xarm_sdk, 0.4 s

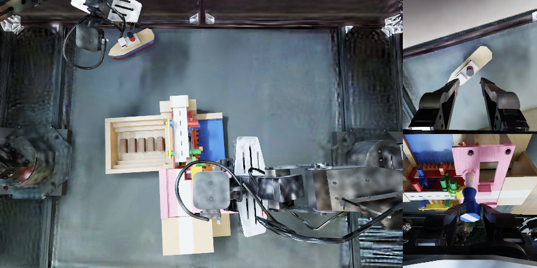R -37 -35 239, -4 52 -85, -100 -5 2, 30. L 354 205 123, 8 -1 -100, -26 -96 -1, 32. Camera 0 1 699, 12 0 -99, 1 -100 0
right.set_servo_cartesian([-36.9, -35.2, 239.4, 179.0, 31.6, -87.9])
right.set_gripper_position(414)
left.set_servo_cartesian([354.4, 204.6, 122.5, -179.2, -4.3, -15.4])
left.set_gripper_position(444)

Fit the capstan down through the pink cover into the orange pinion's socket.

right.set_servo_cartesian([-36.7, -34.7, 228.4, 179.0, 31.5, -87.9])
right.set_gripper_position(0)
left.set_servo_cartesian([354.4, 204.7, 122.6, -179.2, -4.3, -15.4])
left.set_gripper_position(449)
